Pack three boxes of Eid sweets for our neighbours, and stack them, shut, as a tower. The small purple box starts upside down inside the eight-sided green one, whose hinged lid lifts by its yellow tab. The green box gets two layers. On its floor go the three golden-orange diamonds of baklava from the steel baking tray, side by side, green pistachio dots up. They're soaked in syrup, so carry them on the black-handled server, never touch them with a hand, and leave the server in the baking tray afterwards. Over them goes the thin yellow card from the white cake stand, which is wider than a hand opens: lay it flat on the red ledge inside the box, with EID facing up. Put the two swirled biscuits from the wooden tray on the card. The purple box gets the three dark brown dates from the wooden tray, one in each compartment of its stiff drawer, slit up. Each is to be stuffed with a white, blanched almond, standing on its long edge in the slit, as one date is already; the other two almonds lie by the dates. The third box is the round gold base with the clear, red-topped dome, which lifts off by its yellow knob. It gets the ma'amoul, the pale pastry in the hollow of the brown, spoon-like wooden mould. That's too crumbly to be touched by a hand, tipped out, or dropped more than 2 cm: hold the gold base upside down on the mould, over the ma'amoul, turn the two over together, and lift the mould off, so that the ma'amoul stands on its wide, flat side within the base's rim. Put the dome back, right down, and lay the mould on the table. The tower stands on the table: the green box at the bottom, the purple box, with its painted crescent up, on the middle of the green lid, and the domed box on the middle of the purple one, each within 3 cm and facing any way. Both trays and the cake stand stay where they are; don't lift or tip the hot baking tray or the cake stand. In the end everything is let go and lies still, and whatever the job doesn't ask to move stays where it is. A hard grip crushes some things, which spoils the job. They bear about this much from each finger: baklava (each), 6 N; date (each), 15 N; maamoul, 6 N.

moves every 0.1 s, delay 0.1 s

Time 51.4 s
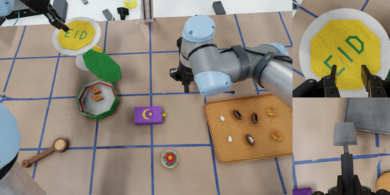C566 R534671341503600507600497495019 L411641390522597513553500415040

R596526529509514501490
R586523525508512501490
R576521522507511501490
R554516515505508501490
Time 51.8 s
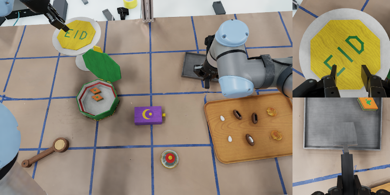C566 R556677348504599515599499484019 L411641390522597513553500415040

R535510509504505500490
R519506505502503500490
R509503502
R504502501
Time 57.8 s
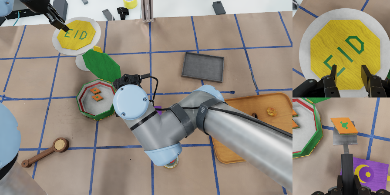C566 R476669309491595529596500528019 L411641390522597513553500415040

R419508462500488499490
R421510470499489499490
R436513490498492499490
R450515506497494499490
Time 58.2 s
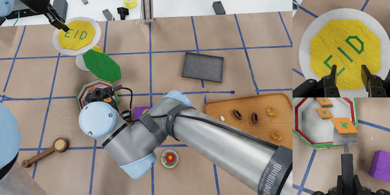C566 R459671301489595528593500536019 L411641390522597513553500415040

R468512511497497499490
R481508510
R490505507
R495502503
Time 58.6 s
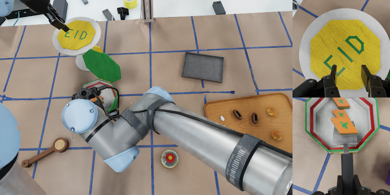C566 R450674303489596525592500539019 L411641390522597513553500415040

R498501501
hold
hold
hold
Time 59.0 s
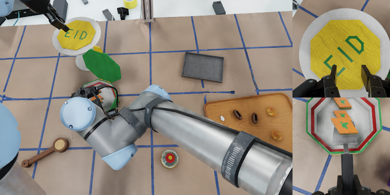C566 R449674303489596525592500540019 L411641390522597513553500415040

hold
R499502502494500497490
R498505503488500494490
R497508505481500491490
R497510507477500489490
R497515507476500489490
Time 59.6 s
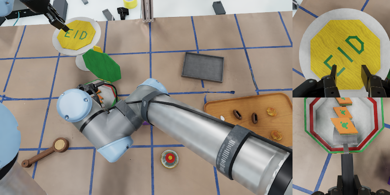C566 R448675304493598517592500540019 L411641390522597513553500415040

R497520508476500489490
R497519509478500490490
R496517511481500491490
R495510512483500493490
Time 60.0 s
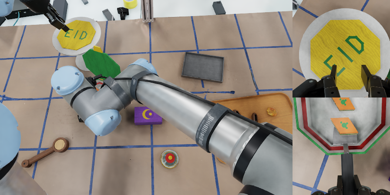C566 R447680306502600497592499540019 L411641390522597513553500415040

R494504514485500494490
R494499514486500494490
R494496515487500494490
R496496511490500496490
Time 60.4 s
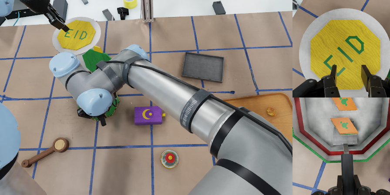C566 R446681309508598484592499540019 L411641390522597513553500415040

R497497508493500497490
R499496502493500497490
R501495498491500496490
R503493495489500495490
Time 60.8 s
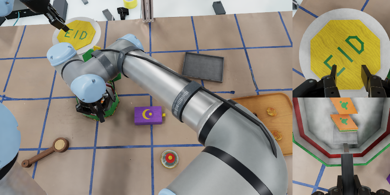C566 R445680311511597477592499540019 L411641390522597513553500415040

R503491493487500494490
R504490493485500493490
R504489492485500493490
R503492494488500495490
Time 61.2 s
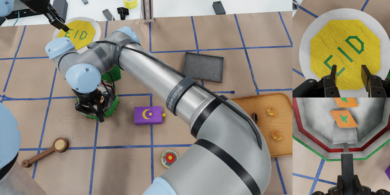C566 R446678310516593467592499540019 L411641390522597513553500415040

R502494496492500497490
R501497498495500498490
R501498499
hold
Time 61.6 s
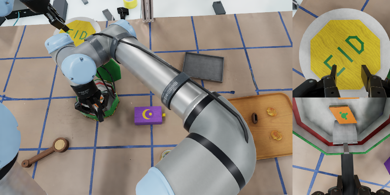C566 R446676308519590460592499540019 L411641390522597513553500415040

hold
hold
hold
hold
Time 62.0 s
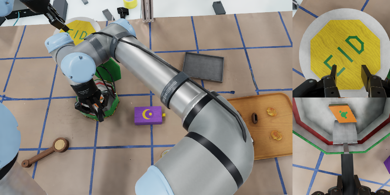C566 R446676308519589459592499540019 L411641390522597513553500415040

R500491499
R501480498501500501490
R504463492508500504490
R508446487515500507490
R528450497519498510490
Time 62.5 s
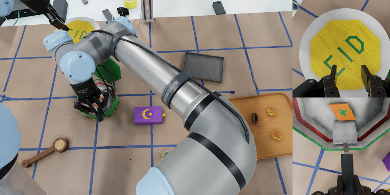C566 R447673308518590460592499540019 L411641390522597513553500415040

R547458509522496511490
R566474525520494512490
R579488538518492512490
R587498546517491511490
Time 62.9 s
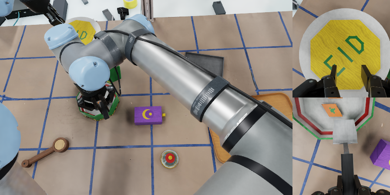C566 R456663309511596476590501543019 L411641390522597513553500415040

R590504550515490511490
R592507552515490510490
R593509553515490510490
R593512553515490510490
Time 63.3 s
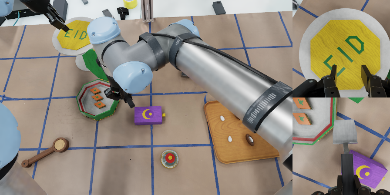C566 R477663321503599489587503550019 L411641390522597513553500415040

R593514554514490510490
R592516553514490510490
R592518553514490510490
R591520553514490510490
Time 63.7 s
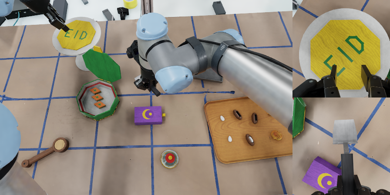C566 R499667334495600500582504557019 L411641390522597513553500415040

R591522552514490510490
R591524552514490510490
R590526552514490510490
R590527552514491510490
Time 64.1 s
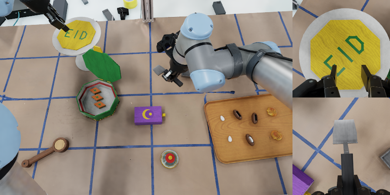C566 R521672347486599510576504564019 L411641390522597513553500415040

R590529552514491510490
R589531551514491510490
R589531551514491510490
R581535546513491509490
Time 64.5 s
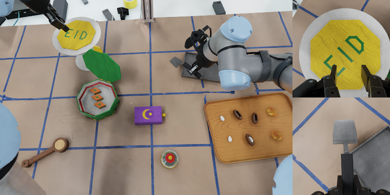C566 R542679360477595520571503570019 L411641390522597513553500415040

R573539541511492508490
R553541530508494505490
R536542519505496503490
R521533511503498502490
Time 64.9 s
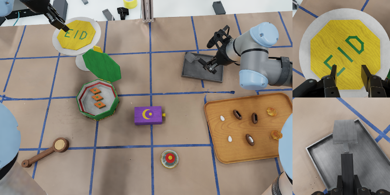C566 R560688370469591527566501575019 L411641390522597513553500415040

R511524506
R505515502
R502509501
R501505500501500500517
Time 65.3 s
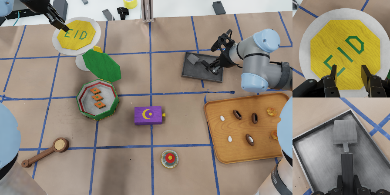C566 R563694372467590528565500576019 L411641390522597513553500415040

R500502499501500500517
R500501499500500500517
R500500499500500500517
R500500499500500500515
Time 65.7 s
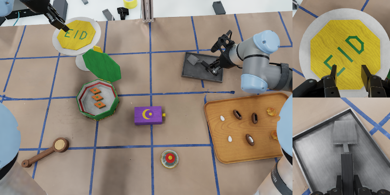C566 R564695372467590528565500576028 L411641390522597513553500415040

hold
hold
hold
hold
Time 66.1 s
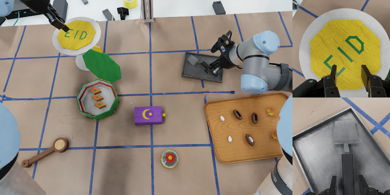C566 R563696372467590528565500576036 L411641390522597513553500415040

hold
L512503507
L524506515
L540510526
L551513534
L559515539
L564517542
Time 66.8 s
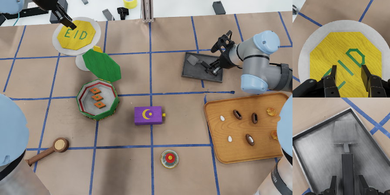C566 R564695372467590528565500576036 L419643395522597513553500415040

L558523538
L550529532
L535532522
L523533515
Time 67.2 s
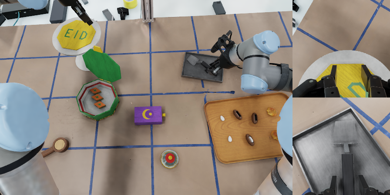C566 R564695372467590528565500576036 L433648405522597513553500415040

L513527508
L507520505
L504513502
L502508501
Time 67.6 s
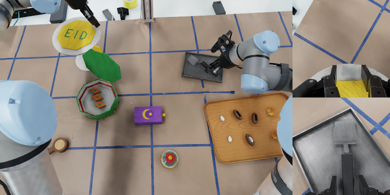C566 R564695372467590528565500576036 L437654407522597513553500415040

L497505497
L492504494
L488503492
L484500490
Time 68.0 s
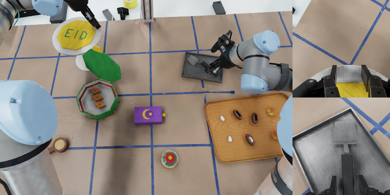C566 R564695372467590528565500576036 L437656407522597513553500415040

L482499490
L481499489
L481499489
L481499489
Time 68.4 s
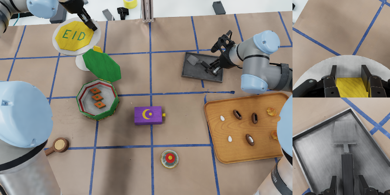C566 R564695372467590528565500576036 L433656405522597513553500415040

L481499488
L481499488
L481499488
L481499488
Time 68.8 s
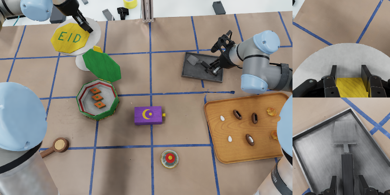C566 R564695372467590528565500576036 L428656402522597513553500415040

L481499489
L481499489
L485499491
L490499494
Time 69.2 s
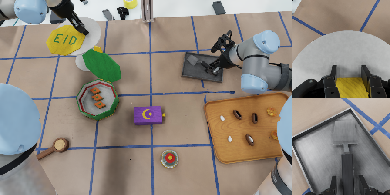C566 R564695372467590528565500576036 L424656399522597513553500415040

L494499496
L496499498
L498499499
L498499500
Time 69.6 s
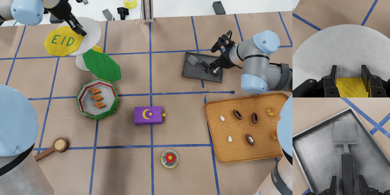C566 R564695372467590528565500576036 L422656398522597513553500415040

L499499500
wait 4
R500488500 L500488500500500499500
R500476500 L500477500500499498500
R505457496499501499524 L490470495495494491492
R510442492499502498524 L480467491491489483492
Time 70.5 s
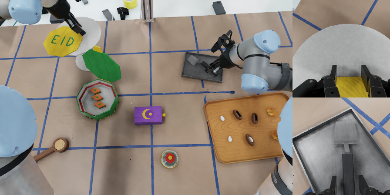C566 R563694372467590528565500576036 L422654398522597513553499415040

R528447475496506496524 L470473486487483476492
R545457460493509494524 L462480483484480470490
R559470446491512493514 L457487481482478467500
R568481436489514492500 L454493480480476465500
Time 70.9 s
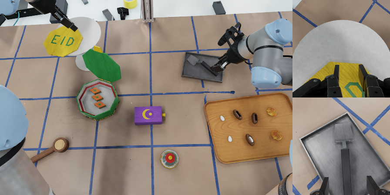C566 R569682367471592526568501573060 L416647395537592508561482422032

R573490431488515491500 L453496480480476465500
R575496429487515491500 L452498480479475464500
R576502428487516490500 L452500481480475464500
R576506427487516490500 L451502481480475464500
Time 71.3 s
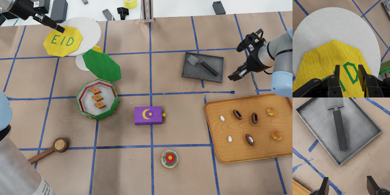C566 R586679352480596520576502565060 L405646390561579503565452440030

R575511427487516490500 L451504481480475464500
R575516428487516490500 L450505481480476464500
R574519429488515491500 L450507481480476464500
R573521430488515491500 L450510481480476464500
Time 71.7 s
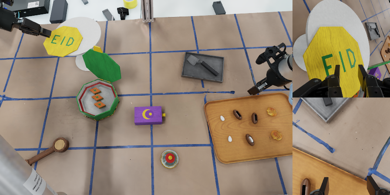C566 R604681334490599511584502554060 L393646385581558506556426463030

R564520438489513492500 L450511482480476464500
R556518445491511493500 L450512482480476464500
R539512461493508495500 L459516485482478463500
R525507475496505497500 L468519488484480463500
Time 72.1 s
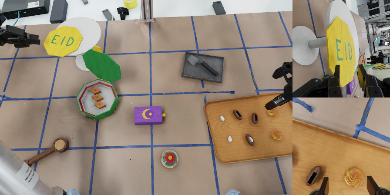C566 R620686319498600503590501544060 L381648380593534516536408486030

R514503487498503498500 L487522495489485466500
R507501494 L503524501494489470500
R504500497 L508519504497493479500
R502499499 L508514504499496486500
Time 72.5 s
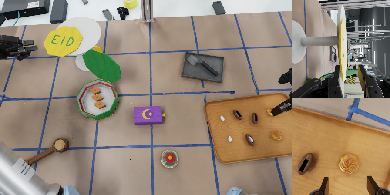C566 R625688315499600500591501541060 L377652378596509526509400499030

L506509503499498492500
L504506502499499496500
L503504502
L502503501
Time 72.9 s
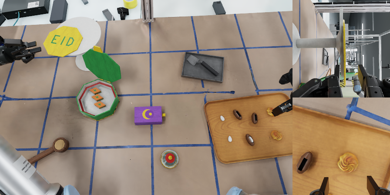C566 R625688314500600500592500540060 L378655379596500529501400500030

L501502501
hold
hold
hold
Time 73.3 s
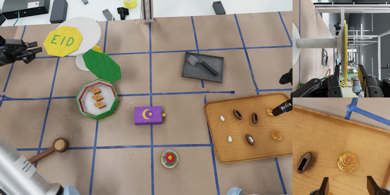C566 R625688314500600500592500540060 L379655379596500529500400500030

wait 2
L506499502
L513499504
L520499506
L525498507
L526497507
L527498507
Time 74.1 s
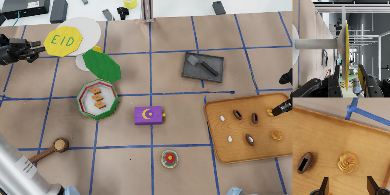C566 R625688314500600500591500540060 L383656380596500529500400500030

L522498506
L517498505
L511498503501500500470
L507497502501500500470
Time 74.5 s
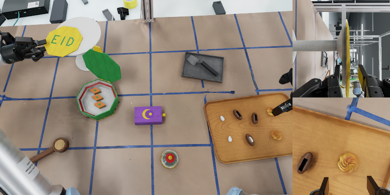C566 R625688314500600500591500540060 L388656382596500529500400500030

L504497501501500500470
L502497500
L501498500500500500480
L500498500500500500494
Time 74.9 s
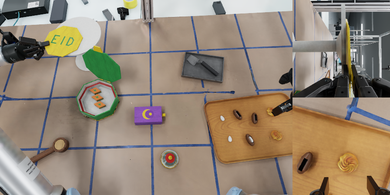C566 R625688314500600500591500540060 L389656382596500529500400500005

L500498500
hold
hold
hold
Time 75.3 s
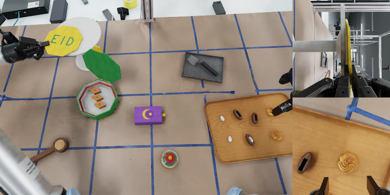C566 R625688314500600500591500540060 L389655382596500529500400500004

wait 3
L495491498500500502496
L489482497499500504496
L478476493497500512496
L468474489494500520496
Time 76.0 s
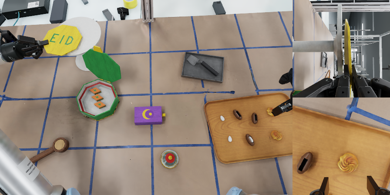C566 R625688314500600500591500540060 L389653382596501529501400500004

L471477481491500528496
L476480474489500534496
L496488460487501538496
L514495449486501542496
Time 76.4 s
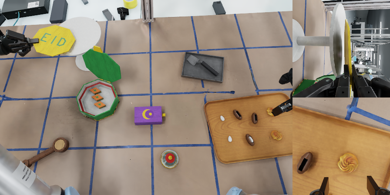C566 R625688314500600500591500540060 L382647377593526526525403507004

L530502439486502541496
L543507432487502539496
L549514427489503529494
L553517425491503519491
